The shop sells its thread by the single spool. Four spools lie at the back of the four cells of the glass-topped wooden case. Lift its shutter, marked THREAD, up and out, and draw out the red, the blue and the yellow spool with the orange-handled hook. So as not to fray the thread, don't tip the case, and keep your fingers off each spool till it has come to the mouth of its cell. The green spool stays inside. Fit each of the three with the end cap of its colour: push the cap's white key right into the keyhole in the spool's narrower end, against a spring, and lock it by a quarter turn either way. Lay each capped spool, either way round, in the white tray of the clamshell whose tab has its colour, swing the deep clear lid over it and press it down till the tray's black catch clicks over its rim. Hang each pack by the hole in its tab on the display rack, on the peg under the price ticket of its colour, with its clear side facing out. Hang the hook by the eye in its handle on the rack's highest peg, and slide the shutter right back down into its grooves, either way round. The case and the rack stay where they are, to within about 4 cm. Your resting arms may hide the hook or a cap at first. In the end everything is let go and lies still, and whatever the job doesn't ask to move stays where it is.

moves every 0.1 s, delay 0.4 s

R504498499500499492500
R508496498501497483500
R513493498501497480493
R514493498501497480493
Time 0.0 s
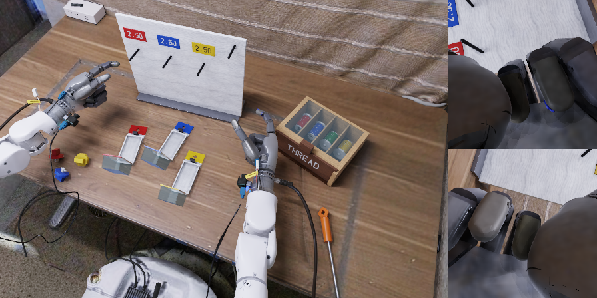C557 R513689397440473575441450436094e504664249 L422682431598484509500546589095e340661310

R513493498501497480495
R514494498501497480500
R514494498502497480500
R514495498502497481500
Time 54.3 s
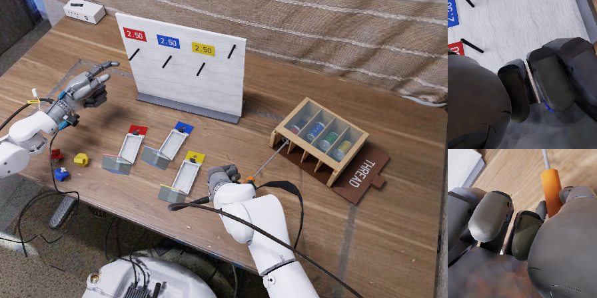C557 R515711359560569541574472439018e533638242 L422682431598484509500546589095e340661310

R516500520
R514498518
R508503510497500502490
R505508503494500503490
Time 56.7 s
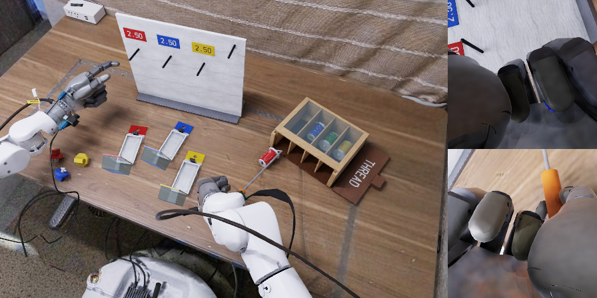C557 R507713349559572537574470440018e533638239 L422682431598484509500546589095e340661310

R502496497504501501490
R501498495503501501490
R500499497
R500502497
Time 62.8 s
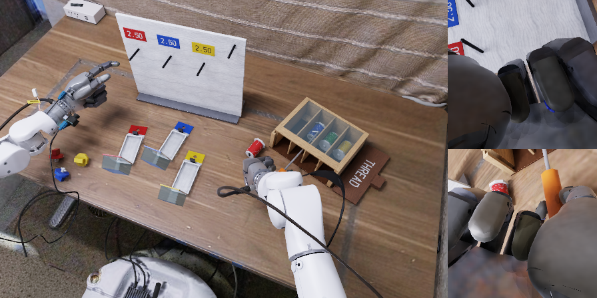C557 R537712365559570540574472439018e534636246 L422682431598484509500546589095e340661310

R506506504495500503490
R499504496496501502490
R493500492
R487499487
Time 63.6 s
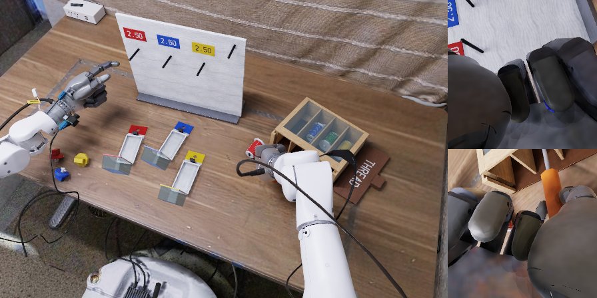C557 R542712372557573537575472440018e533636255 L422682431598484509500546589095e340661310

R480503472e505492476
R482502473
R481503473
R480503473
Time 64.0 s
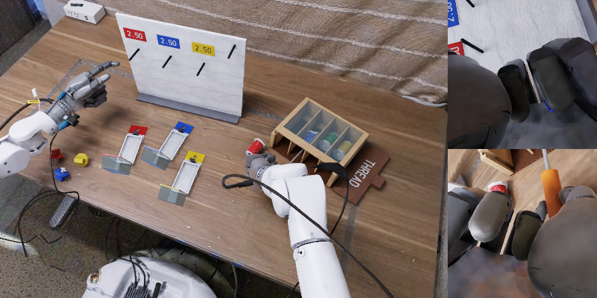C557 R535712364557573537575472439018e534636248 L422682431598484509500546589095e340661310

R479503472
R480503473
R483503476
R489503484
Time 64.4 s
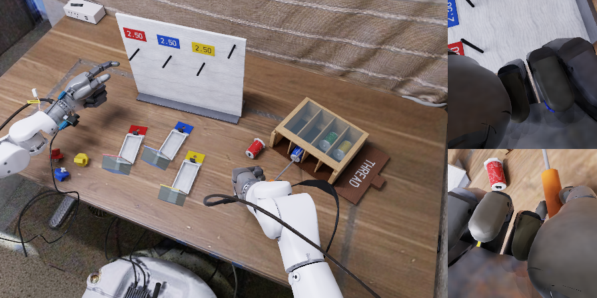C557 R527712354558573537574472439018e535634239 L422682431598484509500546589095e340661310

R491503487
R491503487
R491503487e495505489
R494503490e494508491
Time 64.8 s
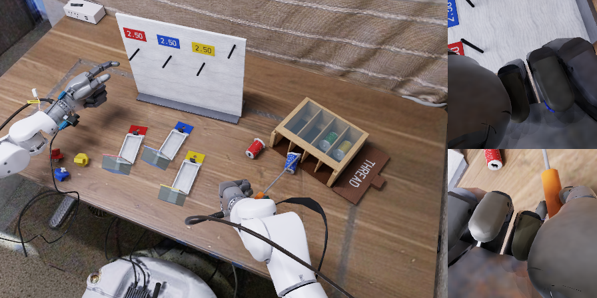C557 R520712346558573537575472440018e535632232 L422682431598484509500546589095e340661310

R497501497
R501499503
R502498503
R502496502503500501490
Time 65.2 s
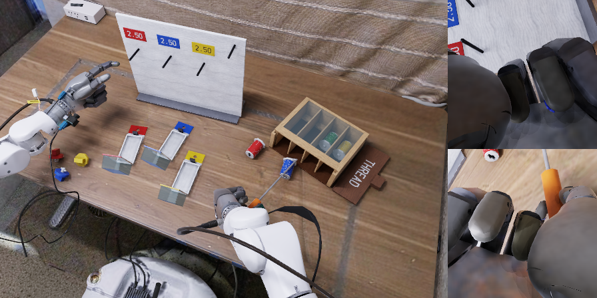C557 R517713341558573537574471440018e535632229 L422682431598484509500546589095e340661310

R501495501505500502490
R503495498504500501490e496500485
R502497496503500501490e494502485
R499499497502501502490
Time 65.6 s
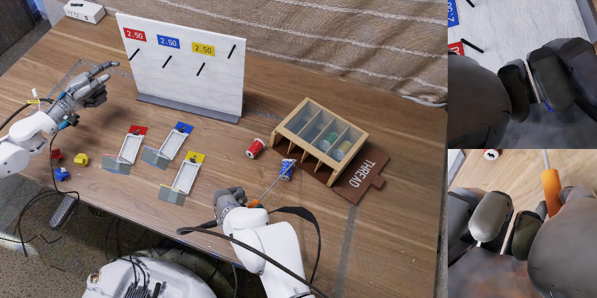C557 R517712342557573537575472440018e534633228 L422682431598484509500546589095e340661310

R498501497
R499501499
hold
hold
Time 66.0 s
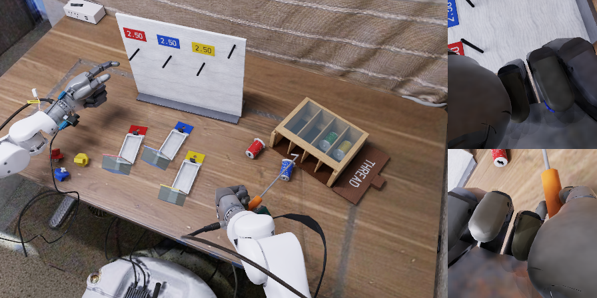C557 R518710342556572542575477438018e533632224 L422682431598484509500546589095e340661310

hold
R506503495506500505490
R513506490511500510490
R517521480507501509490
R512531479503501507490e487509478
R502530490501502504490e489516492
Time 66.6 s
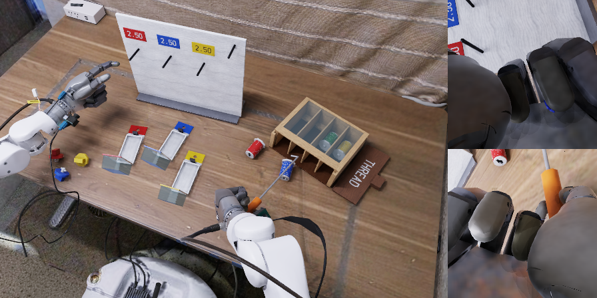C557 R517710343554572544576481438018e533632222 L422682431598484509500546589095e340661310

R496526499500503502490
R485514511500503501490
R479504520501504500490
R473497526501503500490
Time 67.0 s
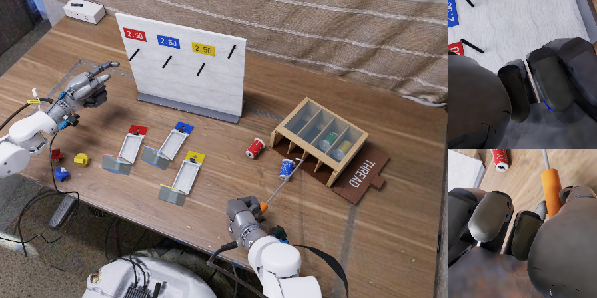C557 R522716339547572552577496436018e530631213 L422682431598484509500546589095e340661310

R472496527501503501490
R485480517
R497465506
R517470492499499496490
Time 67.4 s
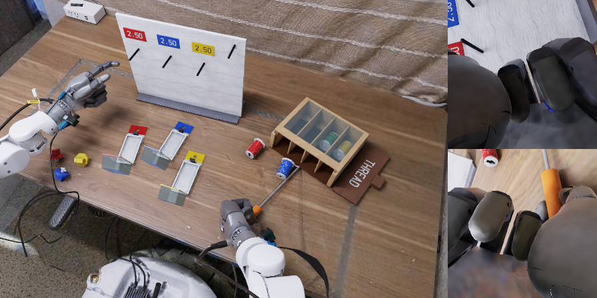C557 R517722342549573548573495432018e527638215 L422682431598484509500546589095e340661310

R526484480496498493490
R521495480495498495490e512474492
R520498479495497495490e510475492
R524499476494497494490
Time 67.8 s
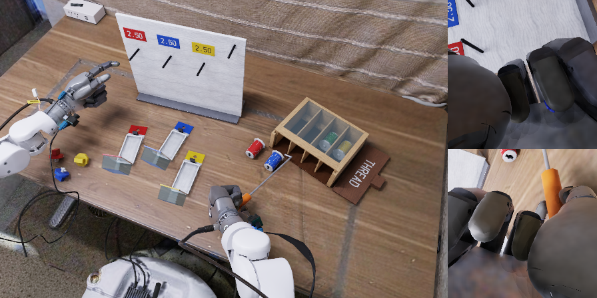C557 R512714347549573548572497431018e527640218 L422682431598484509500546589095e340661310

R526501475494498494490
R517502482496499496490
R513502485496499496490
R512501486496498497490e497500492
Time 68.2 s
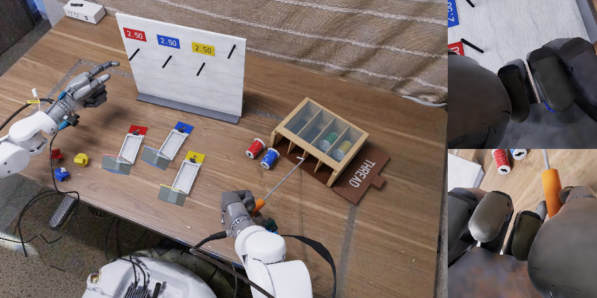C557 R521710339553572545574488433018e531631215 L422682431598484509500546589095e340661310

R513500488497498497490e495502492
R510500490498500498490
R508500491
R506501492498500499490
